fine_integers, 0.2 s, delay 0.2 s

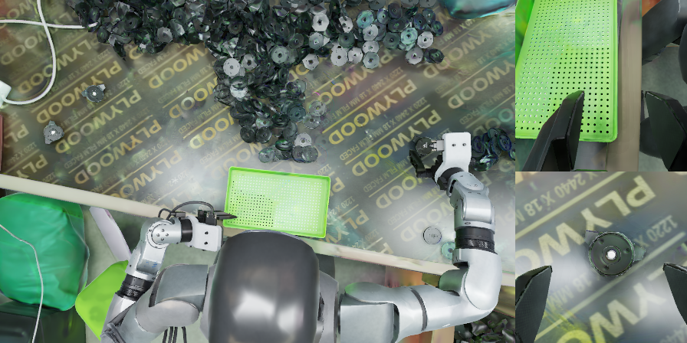R 311 -336 55, 61 9 -79, 14 -99 -1, 80. L 81 102 75, 8 -79 -61, -99 -2 -11, 46. Camera 144 13 851, 10 6 -99, 12 -99 -5
31110,-33636,5460,-29126,-1954,-10036,8006,8142,10219,7526,16842,-17380,9346,4624

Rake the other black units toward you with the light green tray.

31110,-33636,5460,-29111,-1961,-10051,8100,8179,9662,6455,16828,-17363,9380,4413
